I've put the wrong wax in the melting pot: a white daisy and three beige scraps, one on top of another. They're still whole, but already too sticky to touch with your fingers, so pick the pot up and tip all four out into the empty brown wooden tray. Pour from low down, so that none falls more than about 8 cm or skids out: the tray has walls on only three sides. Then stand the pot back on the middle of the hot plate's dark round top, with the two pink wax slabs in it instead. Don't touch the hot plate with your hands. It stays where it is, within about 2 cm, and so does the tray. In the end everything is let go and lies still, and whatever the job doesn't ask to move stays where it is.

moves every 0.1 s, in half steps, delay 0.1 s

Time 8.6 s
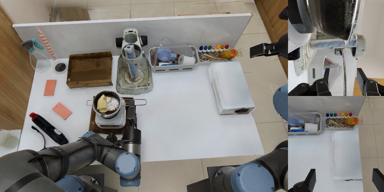C564 R598641359496589545600501506087 L488706345499500600494400500044

L498500510504500499500
L498500508
L499500506
L501500504
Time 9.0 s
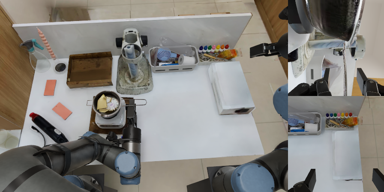C564 R598641359496589545600501506087 L488705346499498600494400498044

L501500506502500500500
L501500506
L499500506504500501500
L499502506
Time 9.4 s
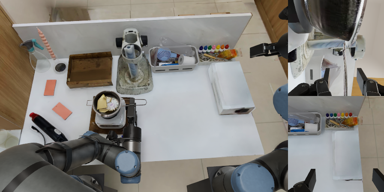C564 R598641359496589545600501506087 L488705347499497600494400497044

L499502506
L499500506
L499498506502500499500
L499498506
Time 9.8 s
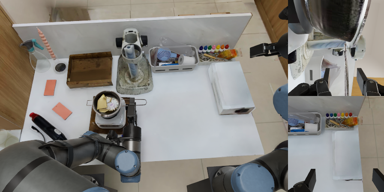C564 R598641359496589545600501506087 L488706348499496600494400496044

L501500506504498501500
L500500502
hold
hold
